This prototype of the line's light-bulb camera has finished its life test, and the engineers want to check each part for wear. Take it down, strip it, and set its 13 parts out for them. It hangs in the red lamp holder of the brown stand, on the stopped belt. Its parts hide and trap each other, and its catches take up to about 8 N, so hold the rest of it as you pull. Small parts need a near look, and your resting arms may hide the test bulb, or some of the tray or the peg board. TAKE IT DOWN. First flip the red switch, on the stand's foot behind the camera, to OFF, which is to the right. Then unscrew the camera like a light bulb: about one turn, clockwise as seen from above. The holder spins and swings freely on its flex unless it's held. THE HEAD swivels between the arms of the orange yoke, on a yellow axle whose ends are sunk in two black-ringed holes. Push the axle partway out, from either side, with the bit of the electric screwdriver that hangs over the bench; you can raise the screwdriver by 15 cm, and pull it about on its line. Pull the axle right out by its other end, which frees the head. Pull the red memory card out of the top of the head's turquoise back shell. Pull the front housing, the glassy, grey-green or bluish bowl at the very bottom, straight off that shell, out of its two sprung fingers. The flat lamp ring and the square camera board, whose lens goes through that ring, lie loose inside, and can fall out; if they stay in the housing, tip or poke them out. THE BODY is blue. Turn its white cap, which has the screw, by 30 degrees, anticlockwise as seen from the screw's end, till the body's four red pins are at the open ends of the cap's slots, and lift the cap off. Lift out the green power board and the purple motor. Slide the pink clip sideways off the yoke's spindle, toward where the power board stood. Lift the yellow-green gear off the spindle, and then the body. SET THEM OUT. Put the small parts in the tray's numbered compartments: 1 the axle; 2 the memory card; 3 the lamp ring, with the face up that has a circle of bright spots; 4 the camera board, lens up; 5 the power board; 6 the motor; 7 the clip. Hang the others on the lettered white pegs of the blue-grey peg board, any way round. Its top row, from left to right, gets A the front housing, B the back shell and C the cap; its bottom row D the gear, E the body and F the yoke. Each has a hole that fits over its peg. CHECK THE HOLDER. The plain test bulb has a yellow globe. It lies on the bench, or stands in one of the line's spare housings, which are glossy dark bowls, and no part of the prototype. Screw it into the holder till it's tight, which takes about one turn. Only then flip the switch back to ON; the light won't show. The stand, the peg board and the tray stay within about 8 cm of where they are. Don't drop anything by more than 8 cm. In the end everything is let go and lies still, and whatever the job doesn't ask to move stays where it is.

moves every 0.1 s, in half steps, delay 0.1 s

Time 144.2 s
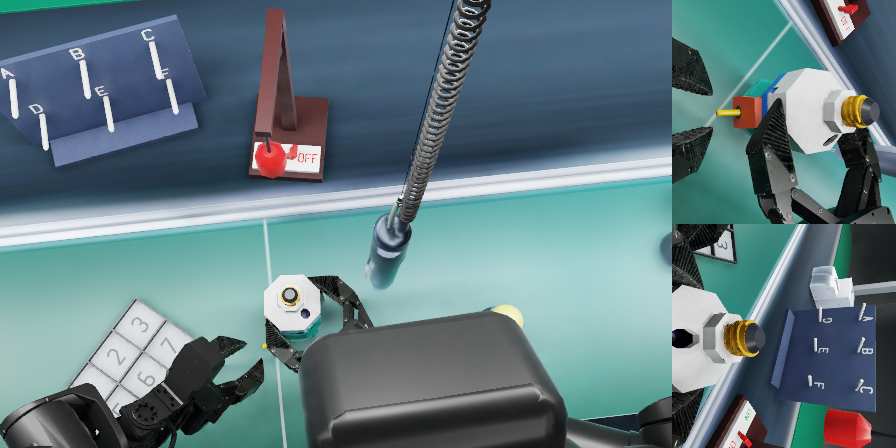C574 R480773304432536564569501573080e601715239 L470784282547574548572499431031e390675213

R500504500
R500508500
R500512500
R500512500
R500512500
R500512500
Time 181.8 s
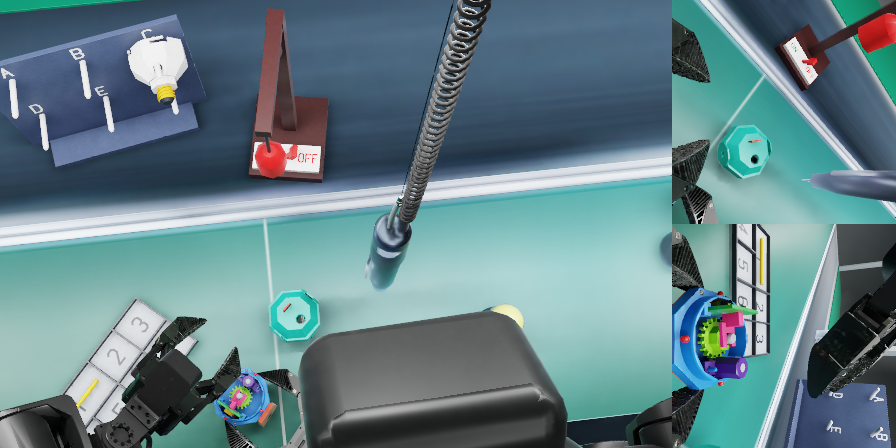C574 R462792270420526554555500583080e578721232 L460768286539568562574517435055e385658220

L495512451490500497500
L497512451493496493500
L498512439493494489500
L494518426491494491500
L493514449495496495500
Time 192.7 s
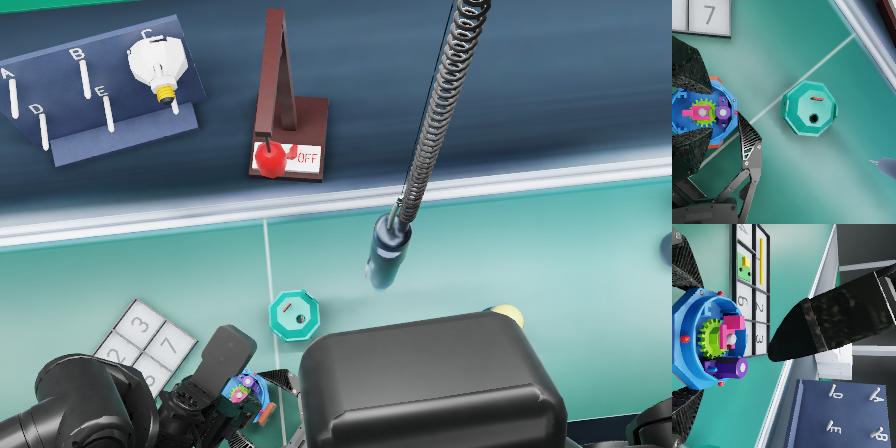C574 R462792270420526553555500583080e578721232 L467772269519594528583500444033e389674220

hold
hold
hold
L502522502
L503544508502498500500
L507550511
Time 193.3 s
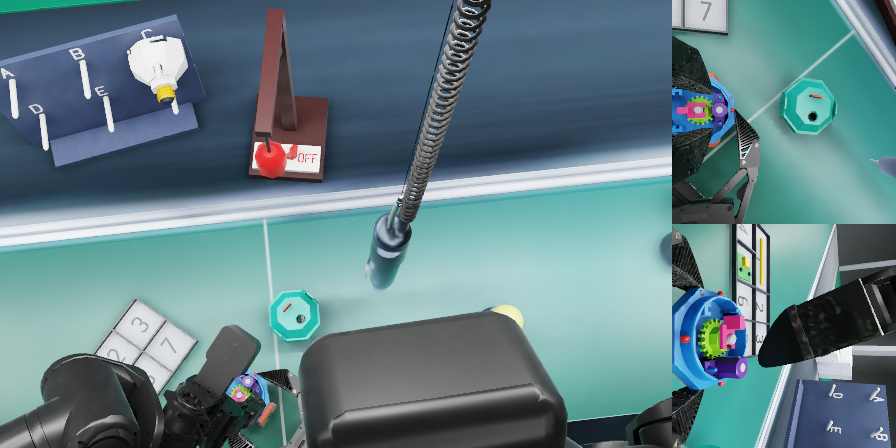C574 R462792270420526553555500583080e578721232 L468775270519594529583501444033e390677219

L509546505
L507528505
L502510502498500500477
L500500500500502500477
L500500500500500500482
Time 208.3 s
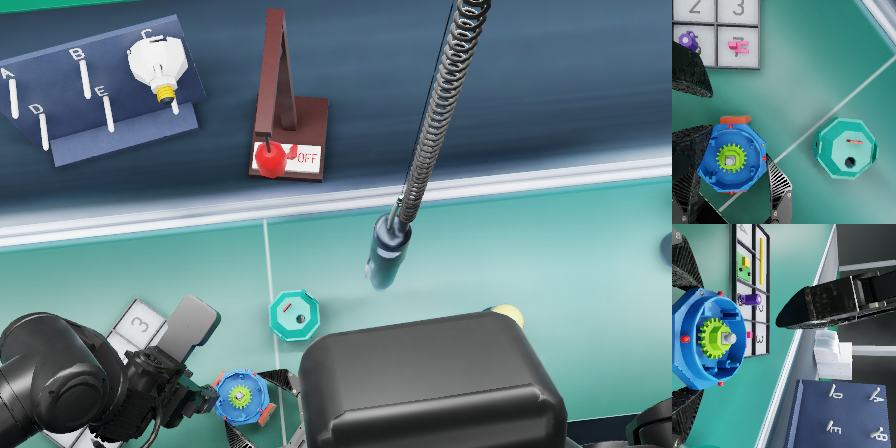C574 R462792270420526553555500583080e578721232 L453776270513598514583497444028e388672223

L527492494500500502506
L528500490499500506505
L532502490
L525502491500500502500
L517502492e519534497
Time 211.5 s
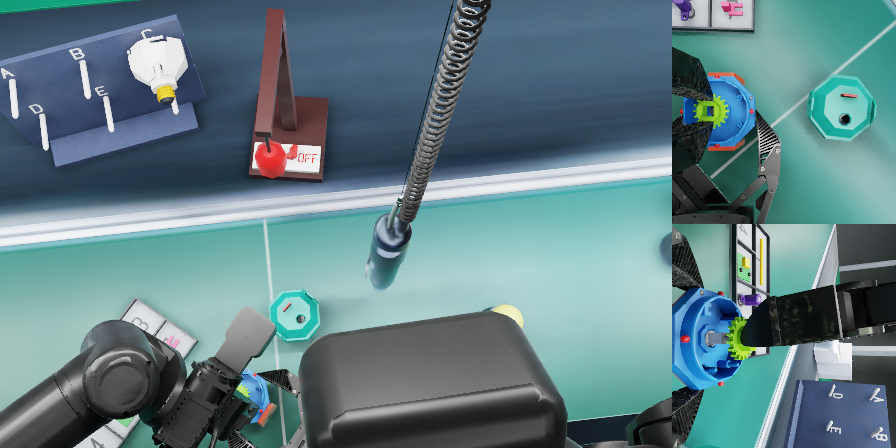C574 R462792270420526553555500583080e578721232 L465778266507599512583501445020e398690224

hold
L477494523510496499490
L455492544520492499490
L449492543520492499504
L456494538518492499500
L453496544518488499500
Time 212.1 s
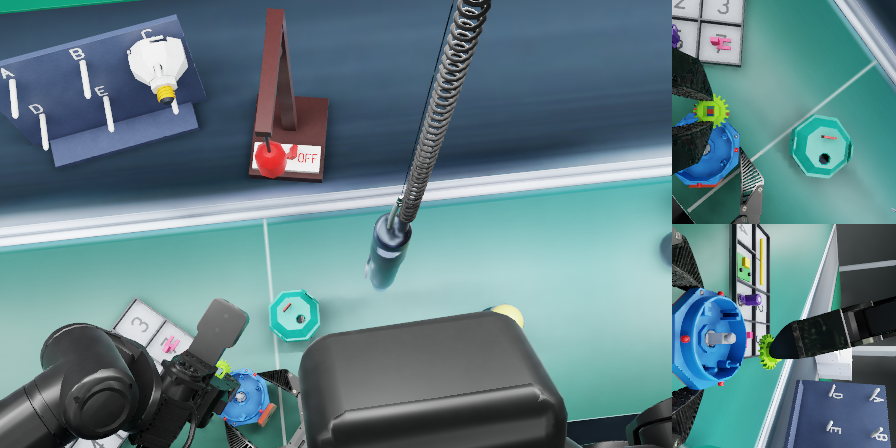C574 R462792270420526553555500583080e578721232 L457776276507596526586507450019e392681221

L453498544518488499500
L453500546518488501500
L453502546516486500500
L455502548516486498500
L453502550516486498500
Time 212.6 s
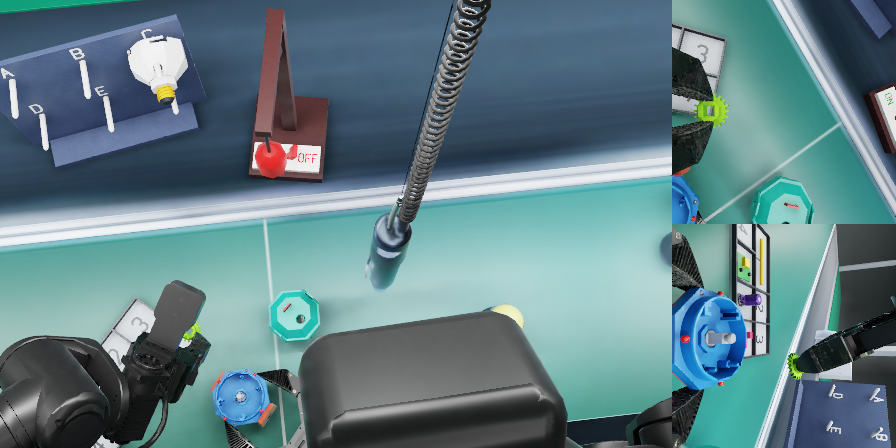C574 R462792270420526553555500583080e578721232 L446775290504590544592514462019e388671219

L453502550516484498500
L453500550516484498500
L453500548516486498500
L451500550518486499500
L453500550516484498500e508518485
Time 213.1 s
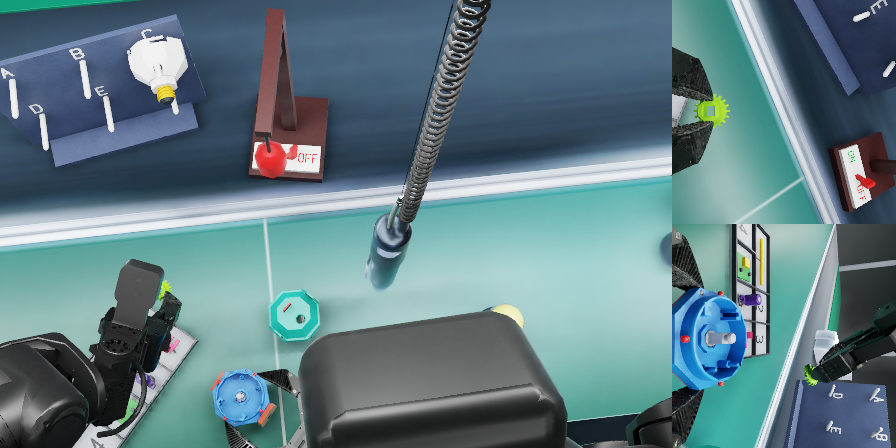C574 R462792270420526553555500583080e578721232 L434774305499581559596517478019e387669218

L453500548516484498500e510524483
L451498550519484497500
L451500546516486498500
L449498545518486499500
L449494549521484495500
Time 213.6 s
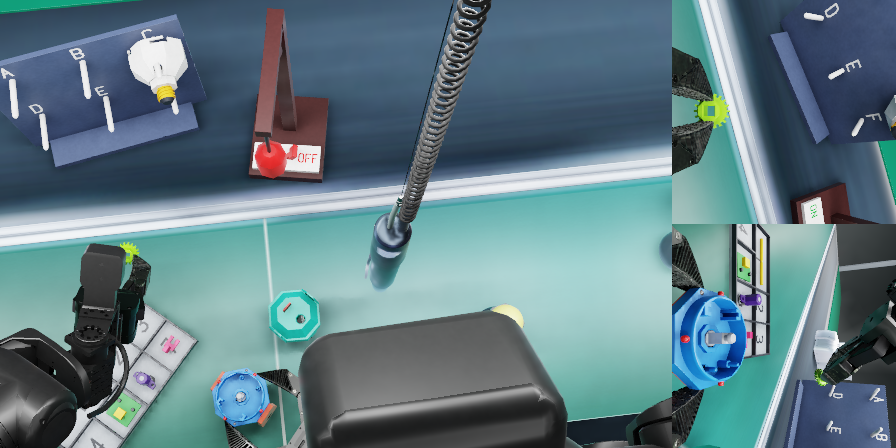C574 R462792270420526553555500583080e578721232 L421773318492570571598518493019e390674215

L449496543519486497500
L449496543519486497500
L445492549523486495500
L449492543521488497500
L450496539521488495500
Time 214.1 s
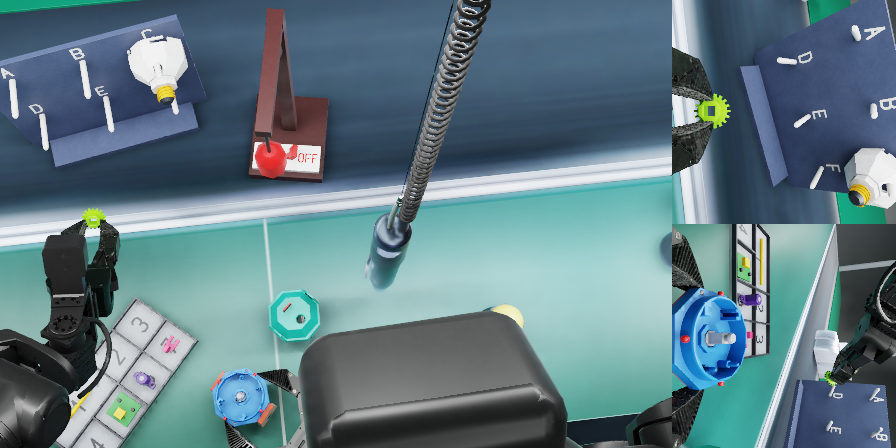C574 R462792270420526553555500583080e578721232 L408771330485556582599515508019e394682213

L447492547525486493500
L453496534519488497500
L456496538521488495500
L453494544527488496500e552566505
L465500531519490497500e544552506
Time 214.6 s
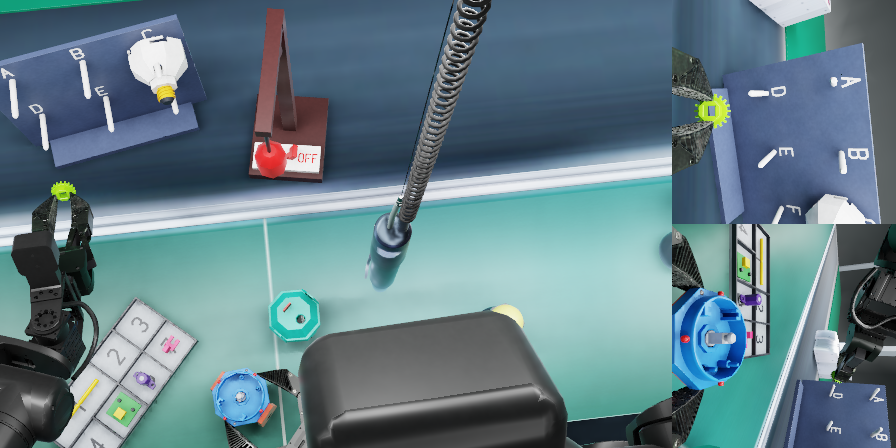C574 R462792270420526553555500583080e578721232 L397770340479539590598508520019e402694213

L472502526517488494500
L475496533521490497500
L480504529519490497500
L485504520512494498500
L492504517
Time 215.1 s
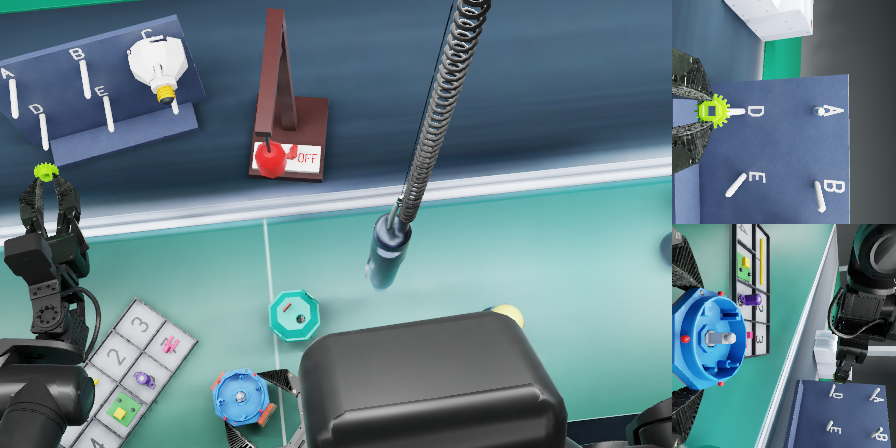C574 R462792270420526553555500583080e578721232 L390770347472524593596501528020e412705217

L494504517
L498502518
L498504516
L498504516
L498504516
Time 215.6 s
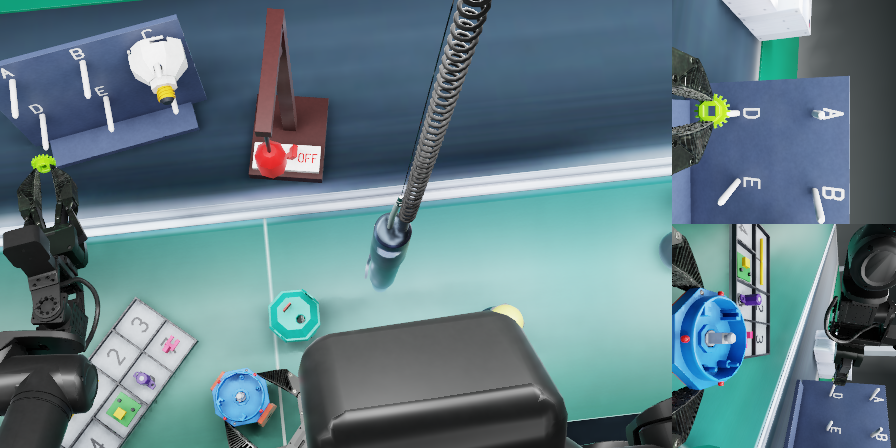C574 R462792270420526553555500583080e578721232 L389771351472523593596501529020e415708221

L499504510
L499502504
hold
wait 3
L503504506
L503508510500500498500
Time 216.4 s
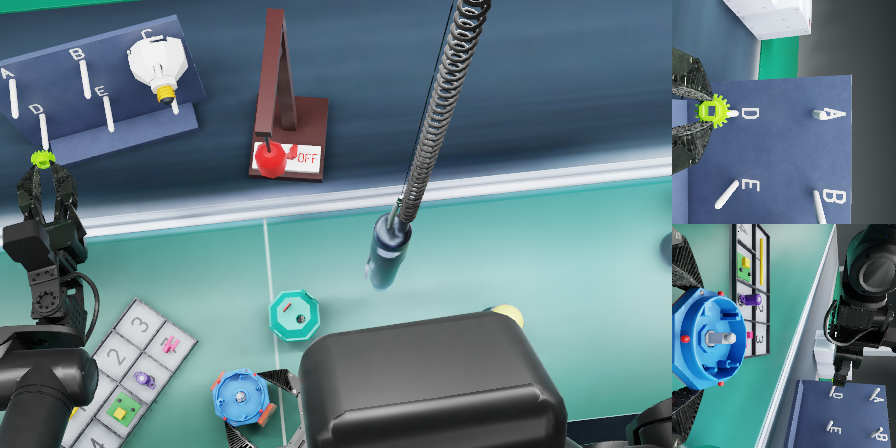C574 R462792270420526553555500583080e578721232 L388771353472523593596500529020e415708223

L503506510
L501504510
L498506512500500498500
L498504512500500498490
L496502512
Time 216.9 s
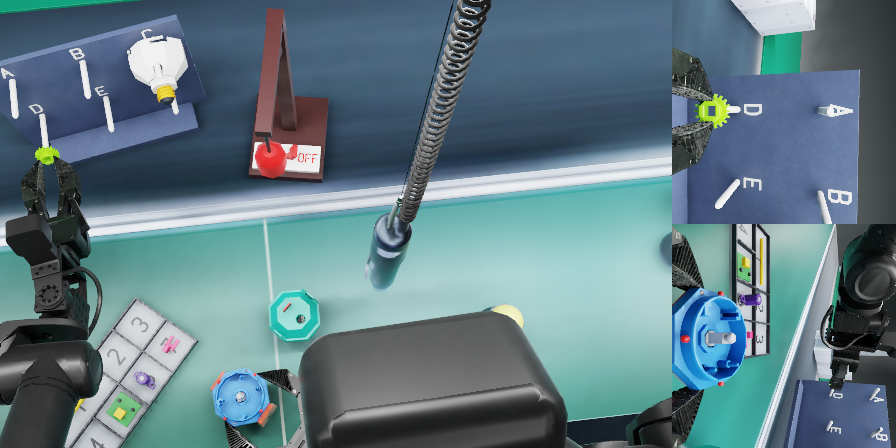C574 R462792270420526553555500583080e578721232 L389773355472523593596499528020e417710226

L496504514500500500504
L496504512
L496502512500500500490
L496502512
L496502512500500500504
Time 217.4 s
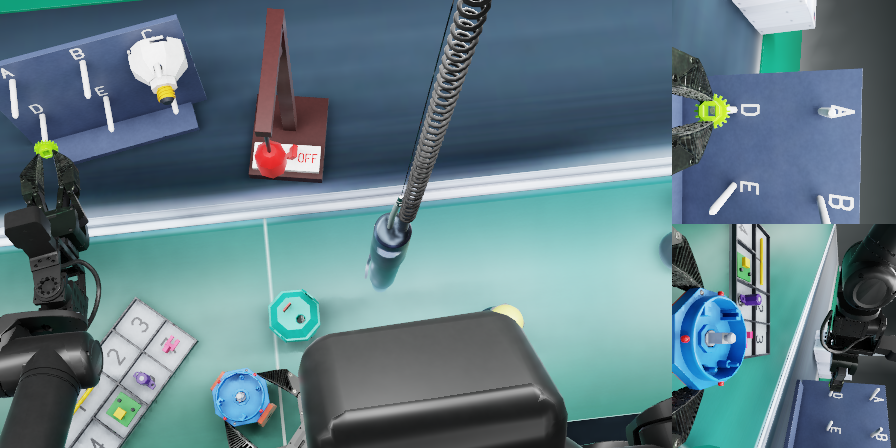C574 R462792270420526553555500583080e578721232 L388774358473523593596499529020e418710229

L496504512
L496504514500498500490
L498502512
L498500512500500500504
L496502514
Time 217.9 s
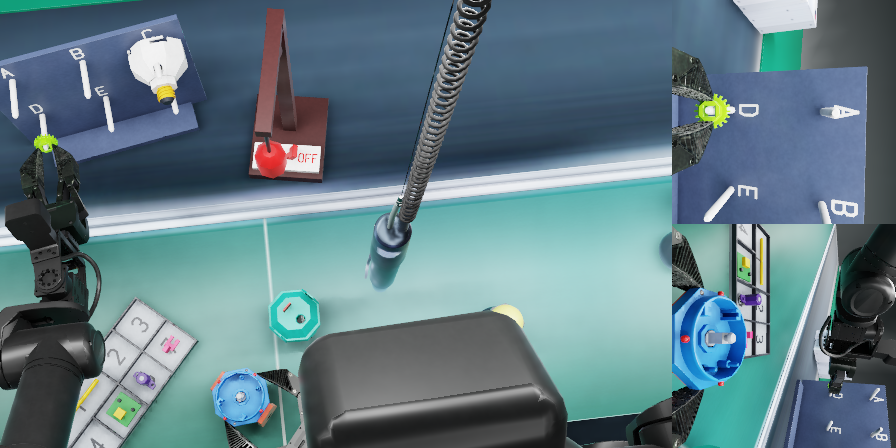C574 R462792270420526553555500583080e578721232 L387775361472524593596499529020e420711232

L496500512500500500490
L496500512
L496502514500500500504
L496502514
L496500514500500500490
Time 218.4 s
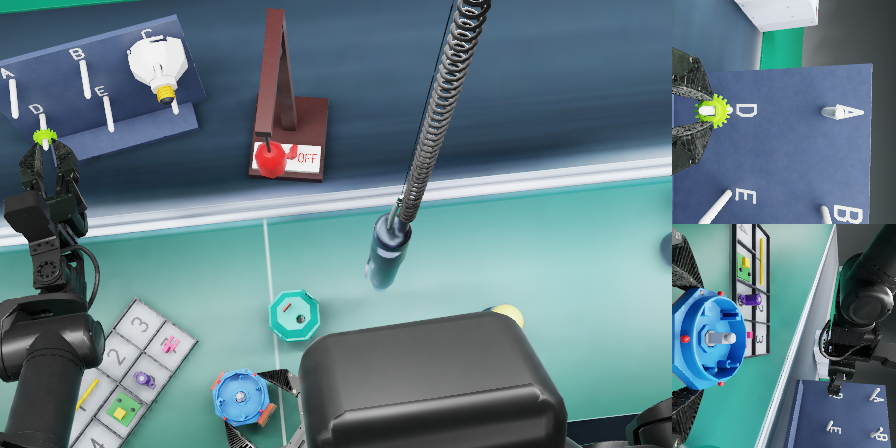C574 R462792270420526553555500583080e578721232 L386776364472524593596499529020e421711236

L496500514
L496500512
L496500514
L496502514
L496500512
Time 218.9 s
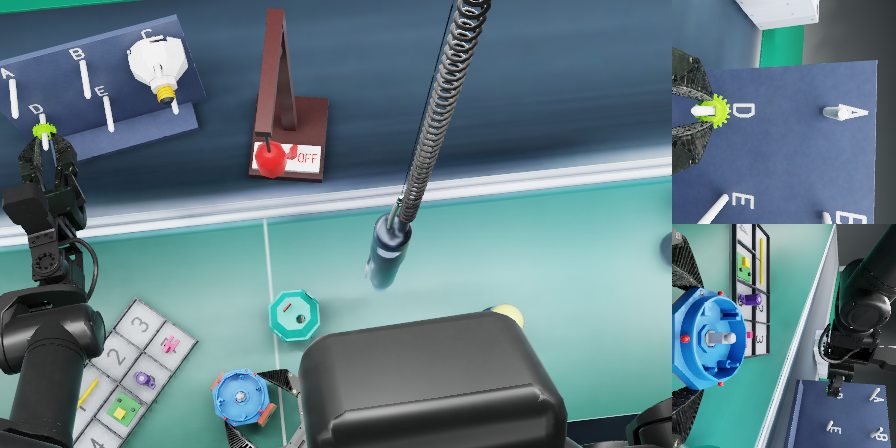C574 R462792270420526553555500583080e578721232 L385777367472524593596499529020e423711240

L496500514
L496502516
L496500512
L499498506
hold
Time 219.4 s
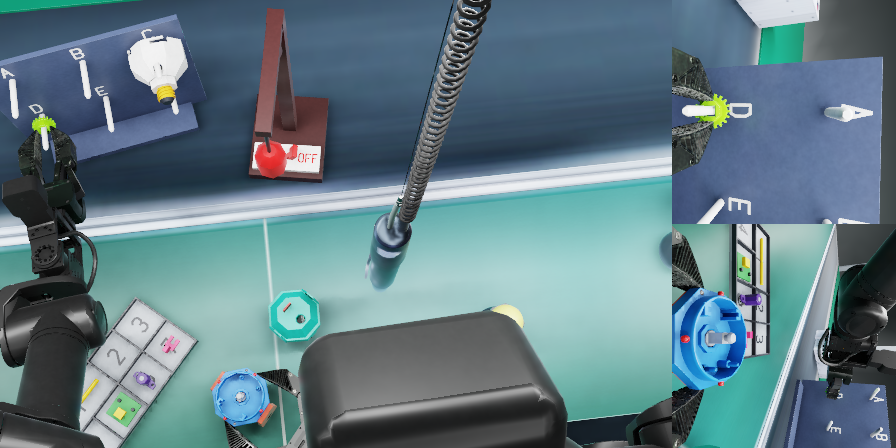C574 R462792270420526553555500583080e578721232 L384777369472524593596499529020e424711244

hold
L500498502502500500504
L500498502502500500490
L500498502500500500493
L500498502500500500493
L500498500502500500493
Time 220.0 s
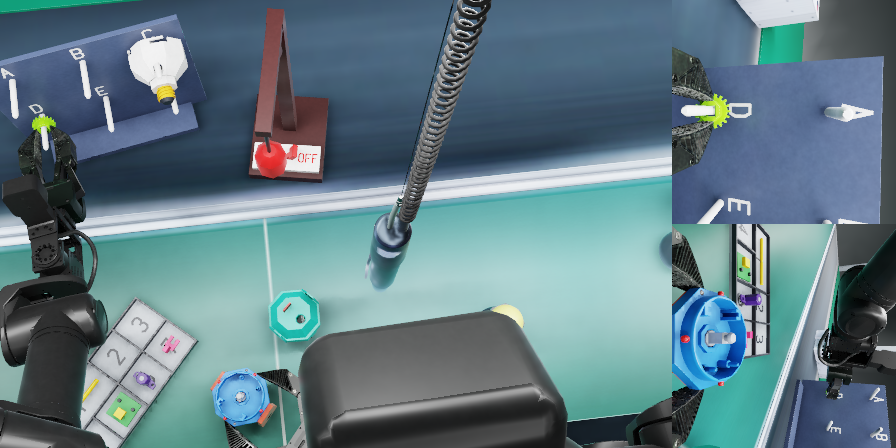C574 R462792270420526553555500583080e578721232 L384777369472524593596499529020e425711245

hold
hold
hold
hold
R500500500500500500516 L500498502500500500519
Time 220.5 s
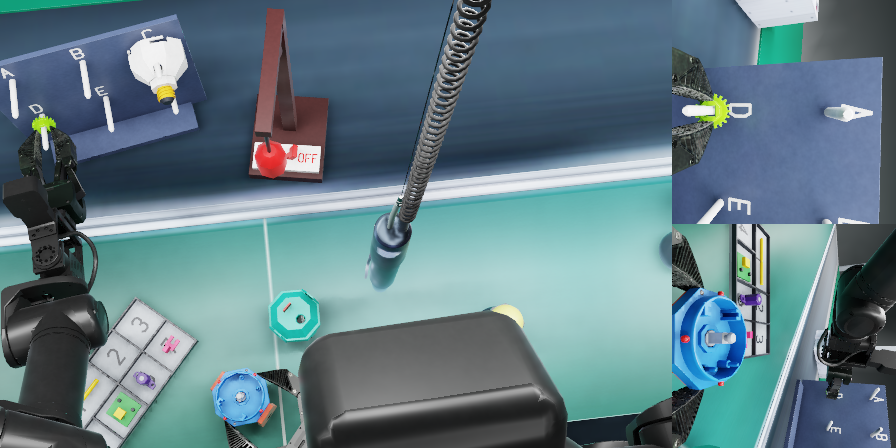C574 R462792270420526553555500583080e578721232 L384777369472524593596499529020e425711245

R500500500500500500516 L500498502500500500519
R500500500500500500514 L500502500500500500516
R500500500500500500507 L499506496498500500507
L500504498
L499502496
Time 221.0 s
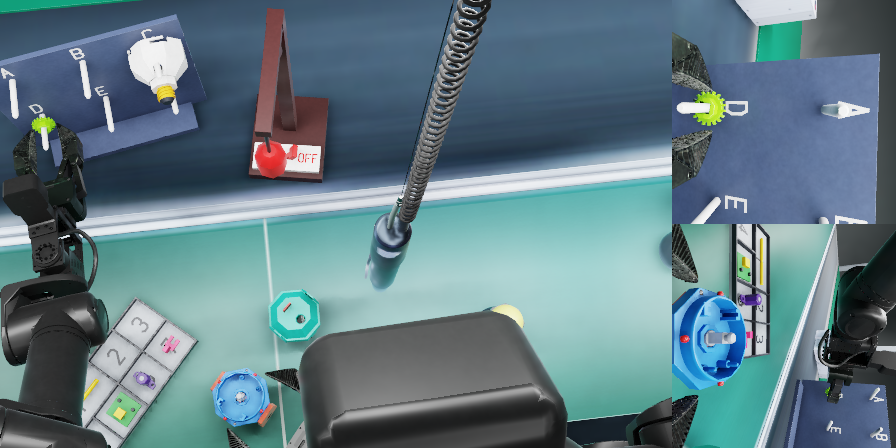C574 R462792270420526553555500583095e578721232 L385777370473523593596499528038e425711245

L497504495
L498504498
R520492487 L507496477
R540486473 L516486456
R552490461 L518490440
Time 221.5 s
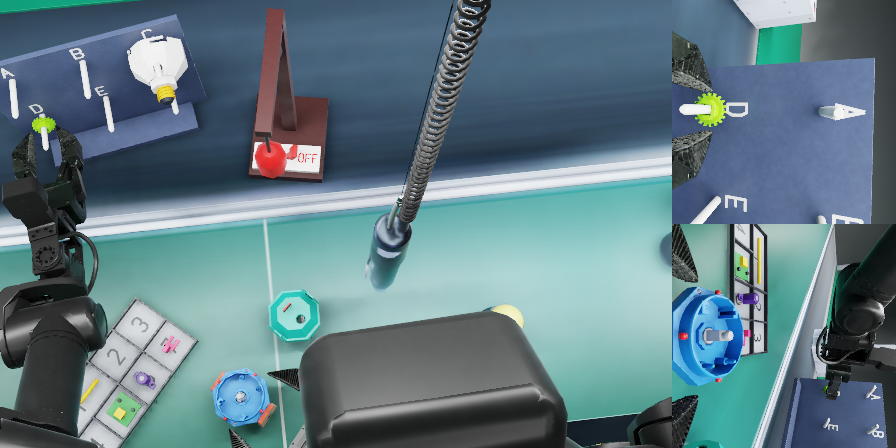C574 R464790269420525554556500583095e580720231 L385775367472523593596499529038e423711241

R552490459 L520494440
R553494495500498502500 L520492444
R554500530502500502500 L520492446
R539502538 L513496461
R525500540502500502500 L526498459490502497500
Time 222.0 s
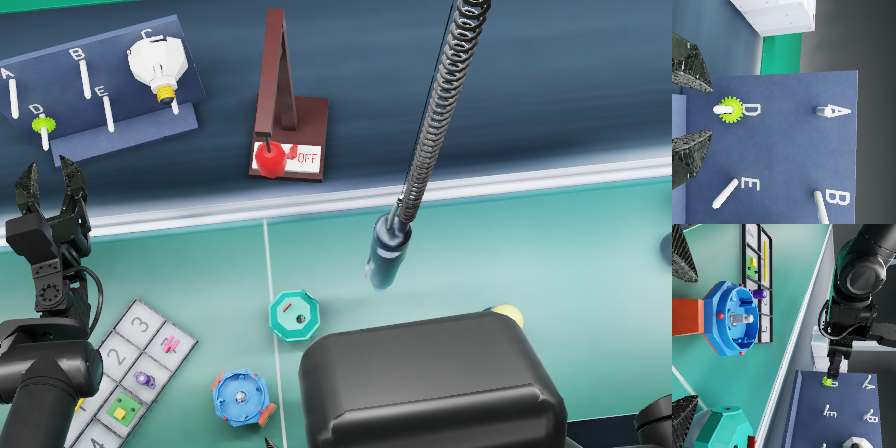C574 R477789267420525554556500583095e592718230 L389773354472524593596499529038e416709224

R522500547501500504500 L537496449480504495500
R528506560 L549494440478508497500
R517504537 L534498462486506498500e479476461
R515500538504502503500 L539504467486506498500e488482470
R520500547503504505500 L548506458480504499500
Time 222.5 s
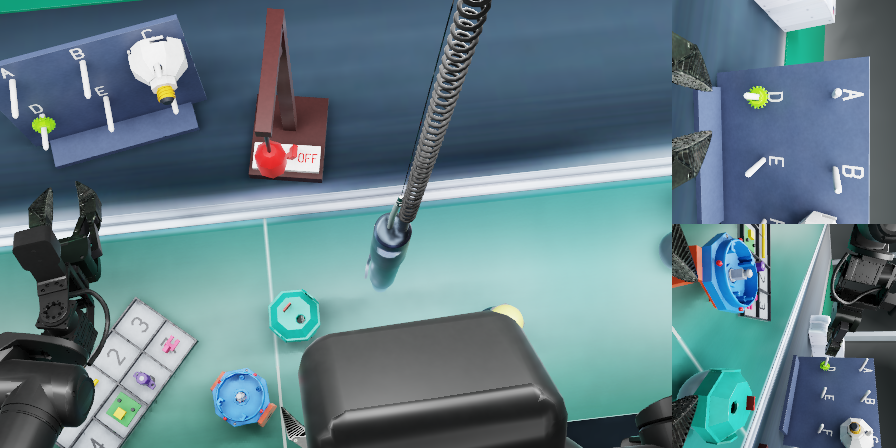C574 R482789278419523555556500583095e594718235 L398772343476538589597500526038e408701213

R524504560504504503500 L557506453478506501500
R513500538 L540502471486504500500
R509500540504506503500 L540504471486504500500
R511498550503512505500 L550508461480506501500
R514500560503514505500 L561508454478508501500
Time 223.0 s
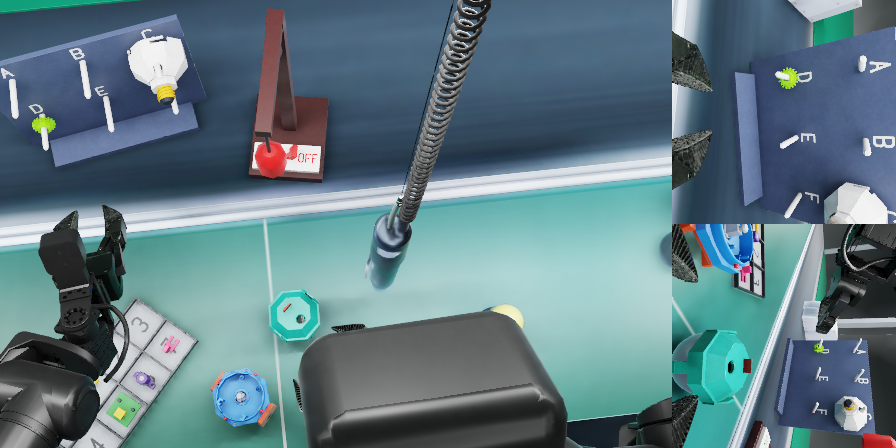C574 R487790289421519559560500580095e592718238 L408774334478552583597505523038e403695209

R507498539504508503500 L542504472486504500500
R500500514 L541504469486506498500
R498498502 L548508458480506499500
L557506453478508501500e495492495
L540502471488506500500e501498494
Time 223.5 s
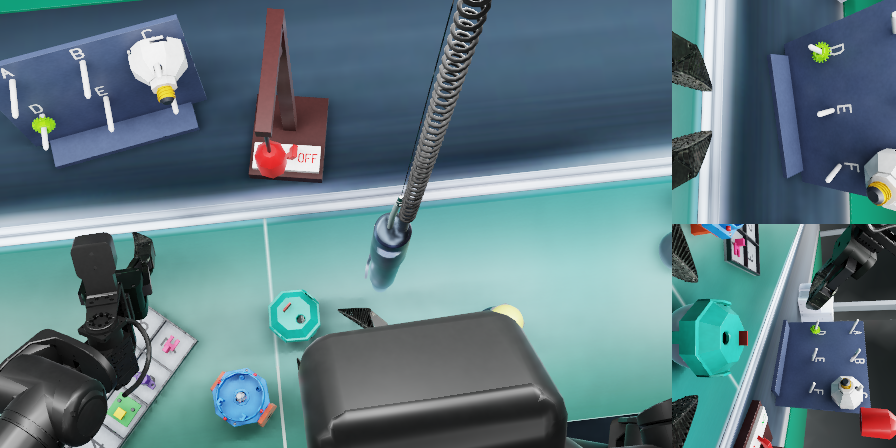C574 R488790295424517563564499577095e589719239 L420776324482566573598508517038e400690209

L536500471488506498500
L545506454480508497500
L554504449480510499500
L535502469488506500500
L535502467486508498507
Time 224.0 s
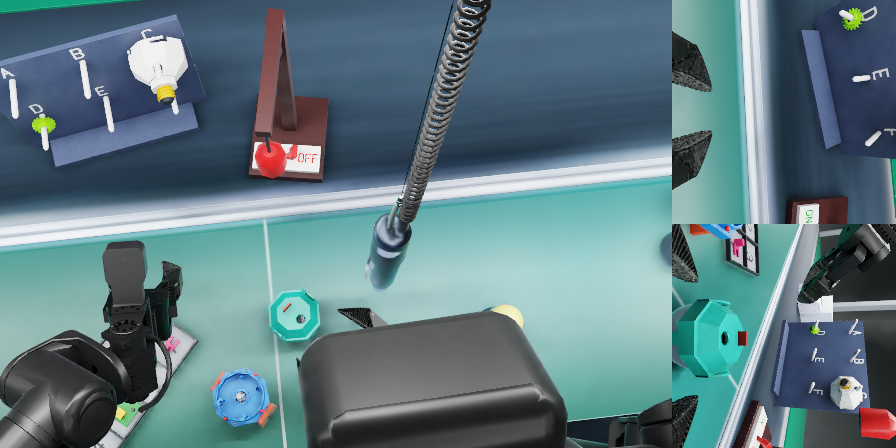C574 R488790295424517563564499577095e589719239 L431778313486576563599510510038e398688209

L541500455482510498507
Re503500510 L547498450480510497506
Re505498511 L530498470488506498500
L528496470490506497513e501500494
L537498451484510496512
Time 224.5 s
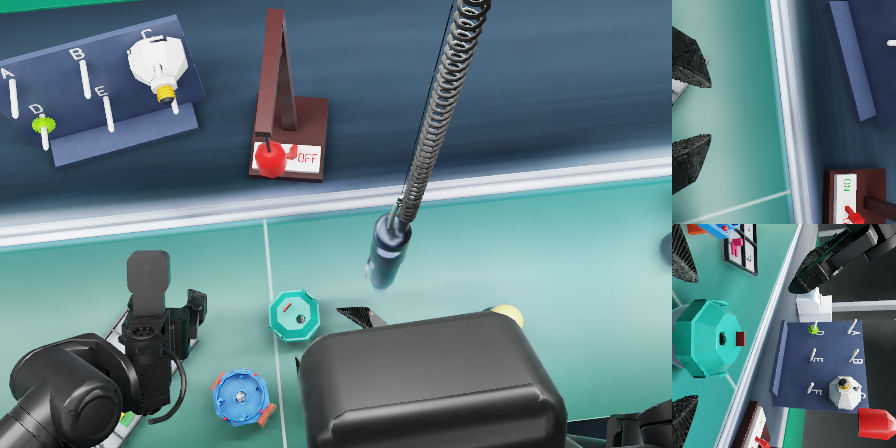C574 R488789295424517563564499577095e589719240 L440778303492585552600508502046e397687210

L545500442480510495509
L525498465488506498500
L527496467490506497513
L535498450486508496512
L541498439484510496509
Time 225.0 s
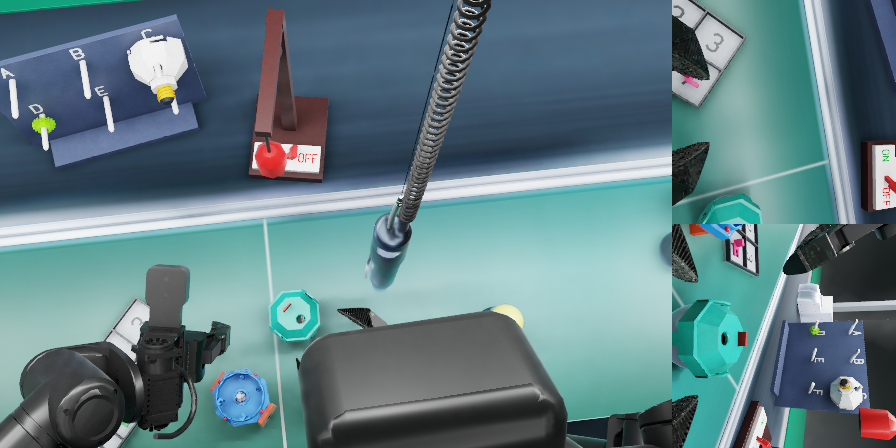C574 R488790295424517563564499577095e589719240 L449778291498591541600504495062e397687210

L526498459490508499500
L526498459490506499513
L534498446488506498512
L540498443488508496510
L530500458490506497500
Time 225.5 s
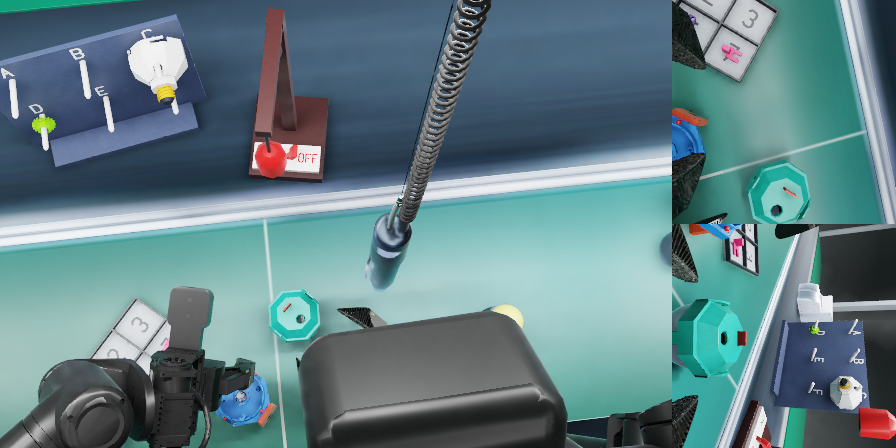C574 R488790295424517563564499577095e589719240 L457778278502595531599501488077e397687209

L523500467494502499506e512512486
L523500469496502499505e513512482
L525500469
L517500476
L515500478
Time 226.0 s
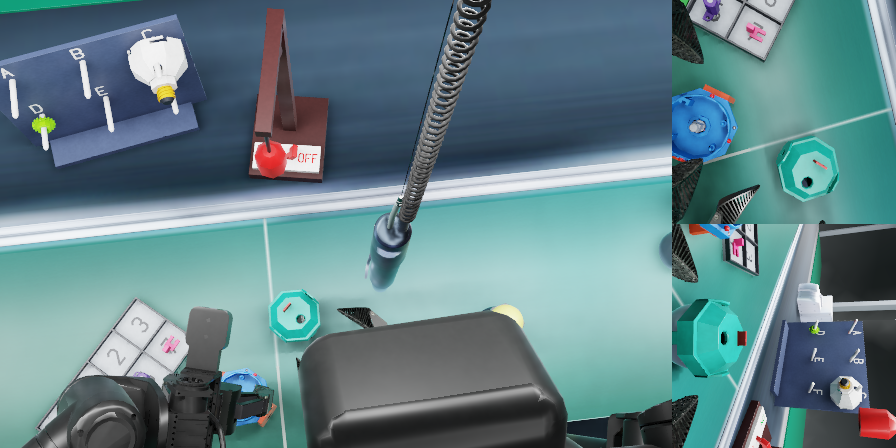C574 R488790295424517563564499577095e589719240 L462778270504596526599500486084e399688207

L513500482498500500500
L512500484
L512498486498502500500
L510498485
L510500485
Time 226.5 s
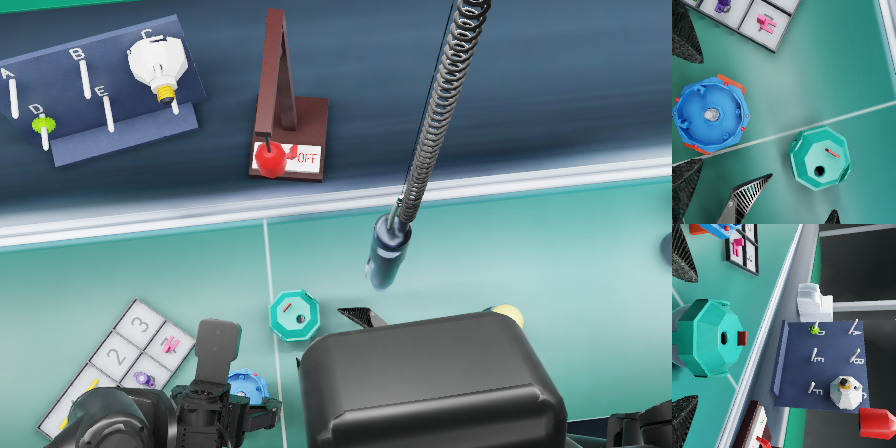C574 R488790295424517563564499577095e589719240 L465778267504597525599500485084e400689205

L508500489
L505500495
hold
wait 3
L500522502498500502500
L499546504
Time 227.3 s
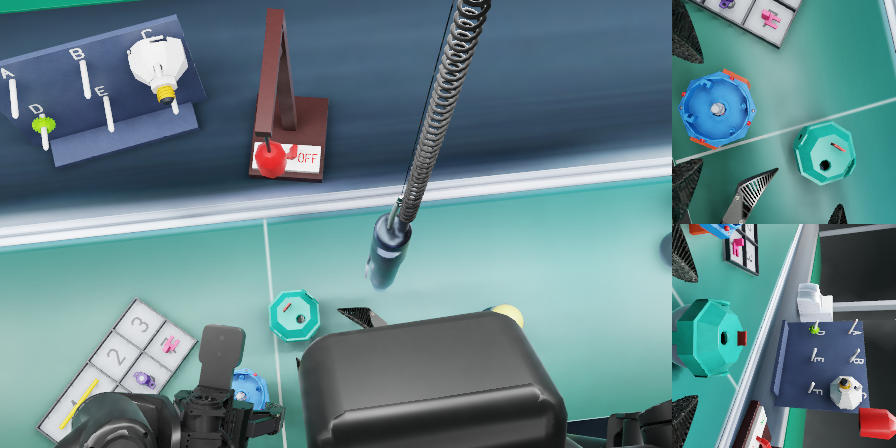C574 R488790295424517563564499577095e589719240 L466778265504597525599500485084e400689204

L501552510
L501546510
L501526506
L500508502498500500474
L502500502498500500474
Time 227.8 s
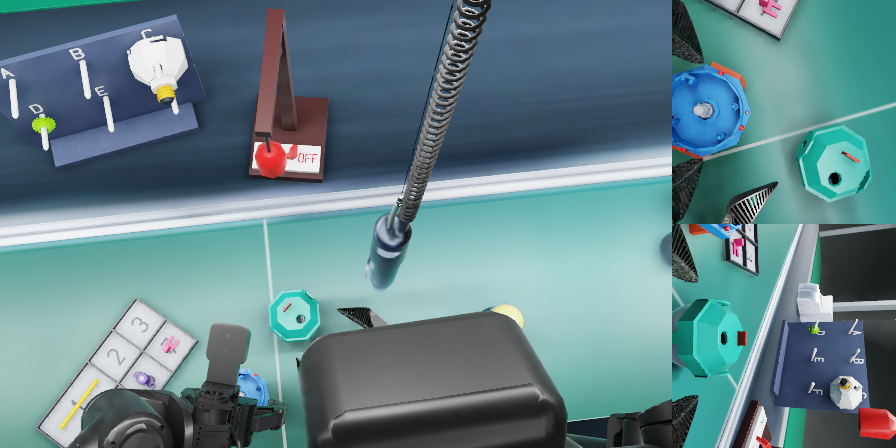C574 R488790295424517563564499577095e589719240 L466789266503597524599500485082e405695204

L499500504500500500479
L500502500500500500487
L500500500500500500487
L498500500500500500487
L500482500
L500462500
L500452502
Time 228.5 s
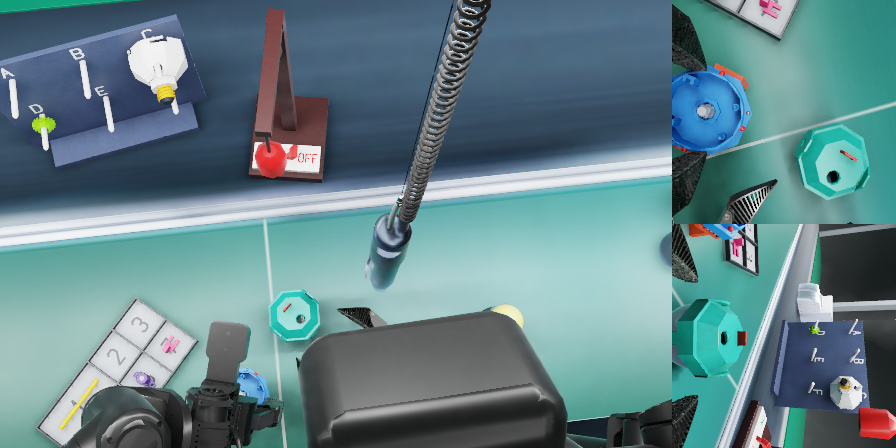C574 R488790295424517563564499577095e589719240 L466786266503597523599500486072e404694205

L498454502
L500472502
L500490502
hold
hold
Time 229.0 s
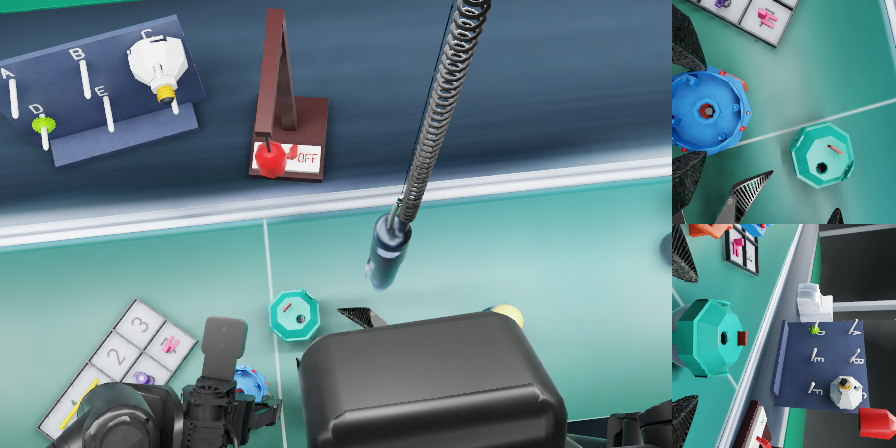C574 R488790295424517563564499577095e589719240 L466779267503597523599500485072e402692206

L488490527505494507490
L478480554512490514490
L478474572514488514490
L490484545509494507490
L487492547514494504490
L476496557520492505490
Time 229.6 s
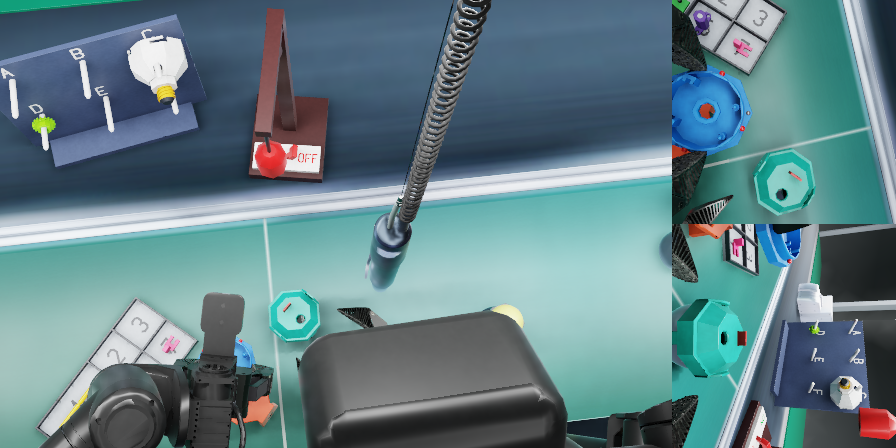C574 R488790295424517563564499577095e589719240 L461775278492595532599511493072e405696208

L470494567522490505490
L481496538512494502490
L482498540512496500490
L470500556520494503490
L463500563524492503490e506502487
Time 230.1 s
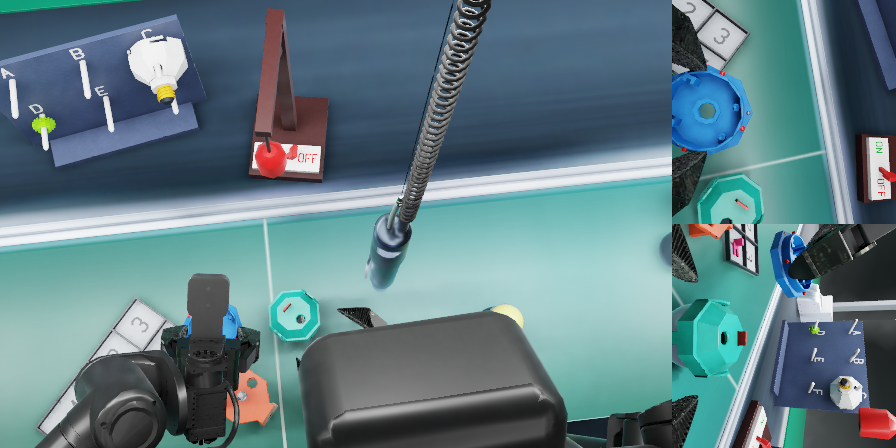C574 R488790295424517563564499577095e589719240 L455774292487588546599514501072e405697208

L479502533514496500490
L479502533512496500490
L468500552520494501490
L461500561524494501490
L477504531512496500490
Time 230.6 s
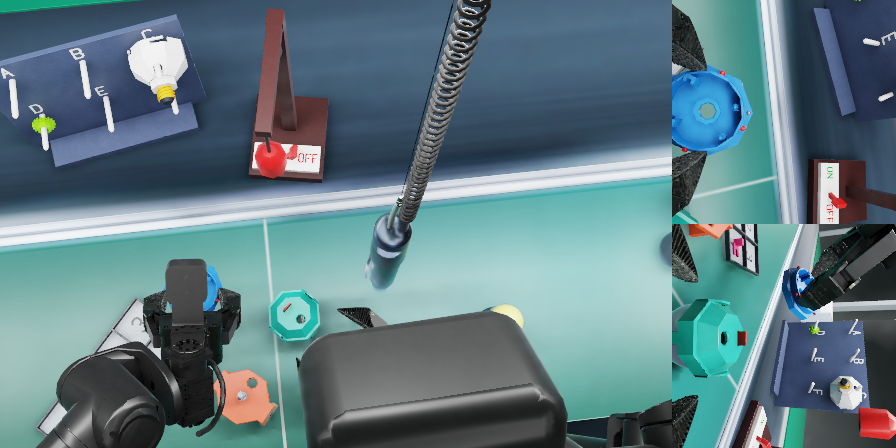C574 R488790295424517563564499577095e589719240 L447774306484578561599514508072e406697206

L477502531512496500490
L470498552520496499490
L461500559522494499490
L475502535512496500490
L475498537514496500490
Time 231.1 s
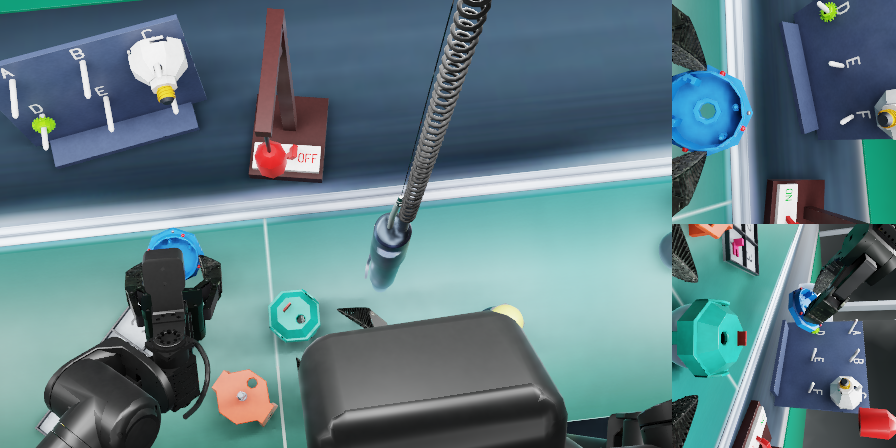C574 R488790295424517563564499577095e589719240 L440774317482568571598512514072e407698205

L468492556522496499490e521520497
L459496561522496499490e526524500
L472498539514496500490
L470496540514494500490
L468492556520496499490
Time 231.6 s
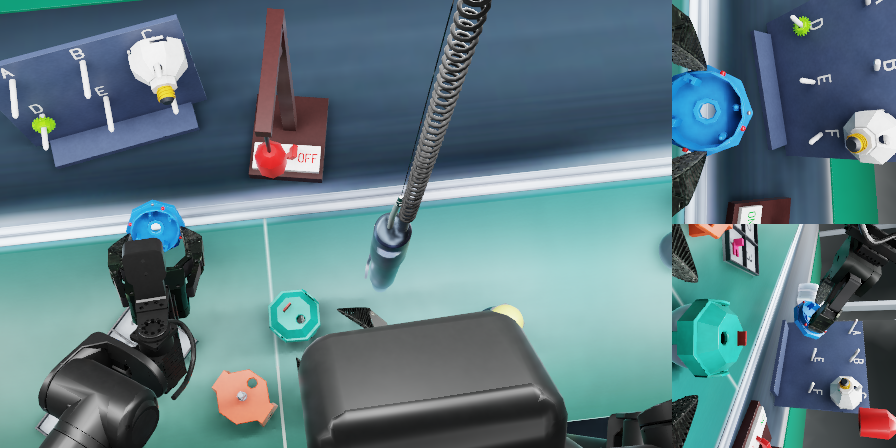C574 R488790295424517563564499577095e589719240 L432773329479555581598510518072e411702205

L459492563524496499490
L474496539516496500490
L474498539514496500490
L470494556520496499490
L459494565524494499490
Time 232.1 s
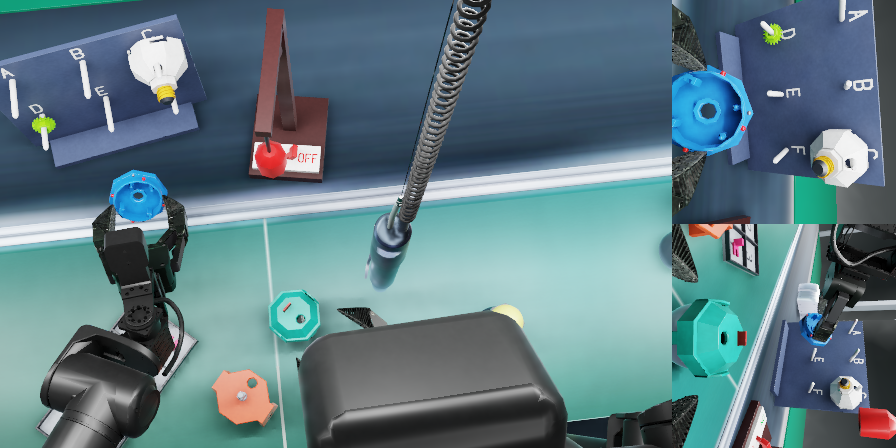C574 R488790295424517563564499577095e589719240 L425772340478543588597506522072e416706209

L476498541514496500490
L481502538514494500490
L481498546518496501490e546530535
L482504544516496500490
L479498537514494500490
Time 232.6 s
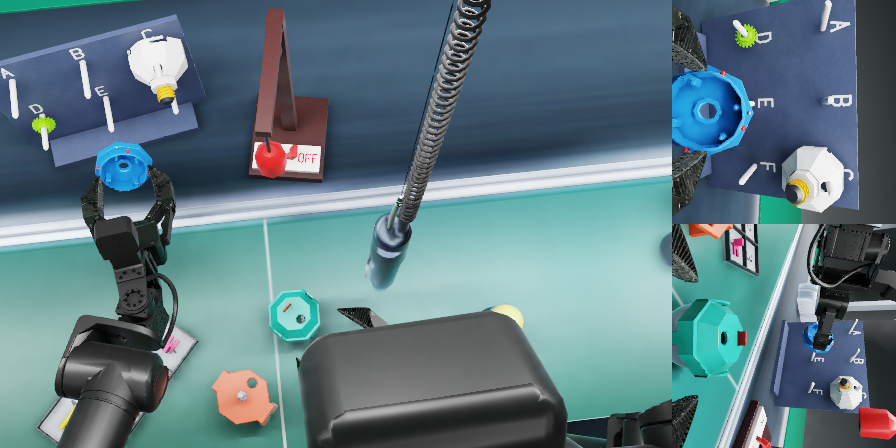C574 R488790295424517563564499577095e589719240 L418772353474526593596502527072e425714217

L484498530510496499490
L491498519506498499490
L494500515
L496500518
L495498520
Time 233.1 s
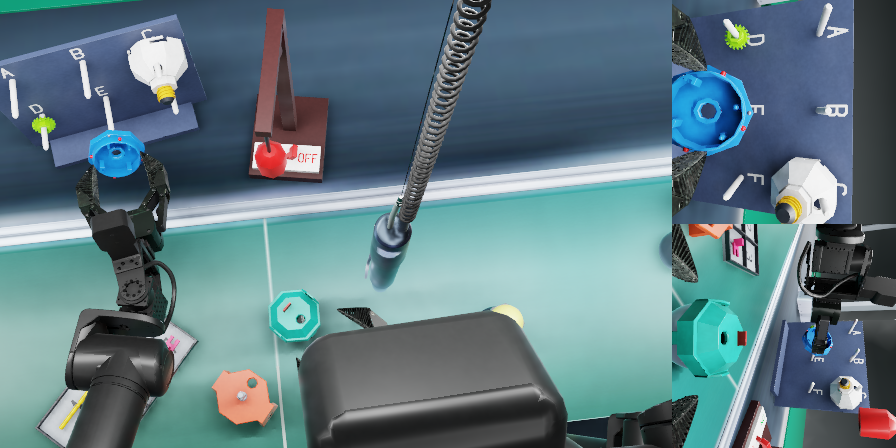C574 R488790295424517563564499577095e589719240 L415772358472521594596500529072e430717223

L498498518
L498498516
L498500518
L500498514
L501496508
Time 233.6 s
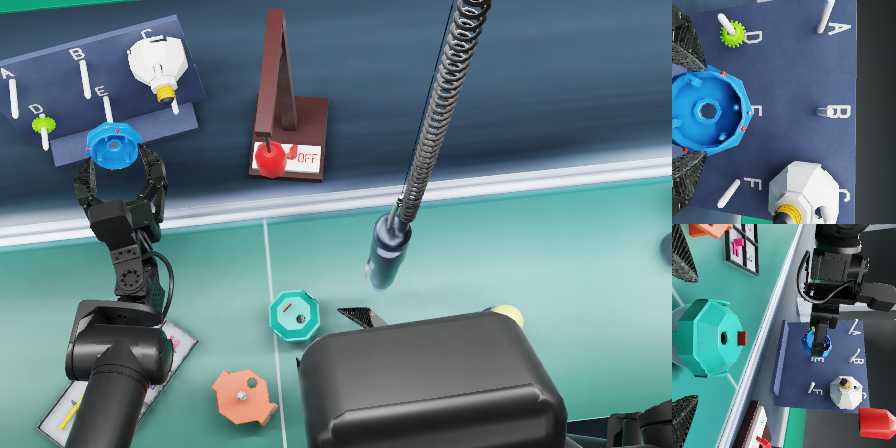C574 R488790295424517563564499577095e589719240 L414773362471521594596500529072e431717227

L501498504
L504498503
L504496503
L504496503
hold
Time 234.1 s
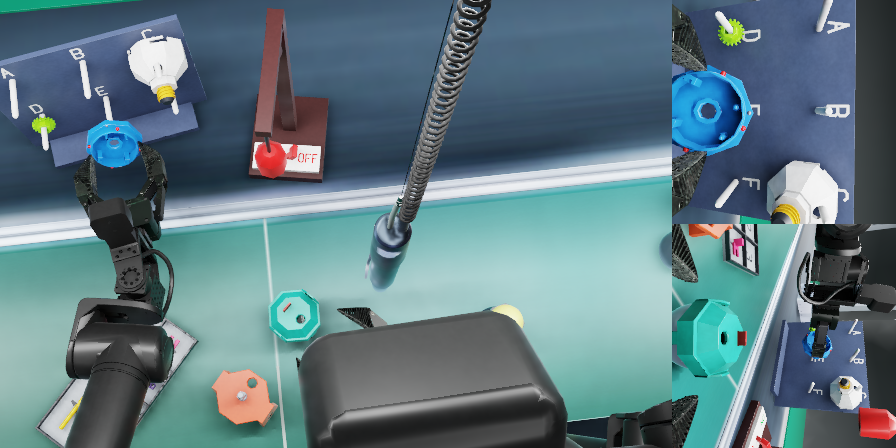C574 R488790295424517563564499577095e589719240 L414773362472520594596500529072e431717227

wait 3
L497498506504498503490
L494498511508496503490
L495504507
L495506509
L494504511
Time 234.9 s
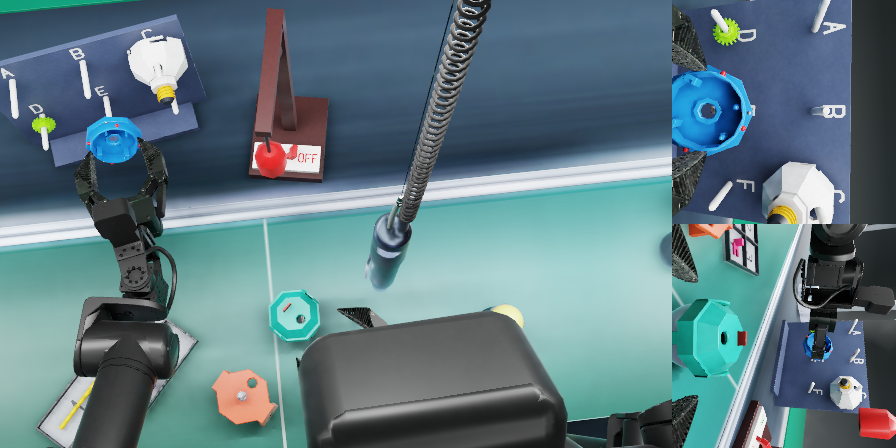C574 R488790295424517563564499577095e589719240 L413773364470517594595500531072e434718230

L494500511
L494502511
L494504511
L494504511
L494504511
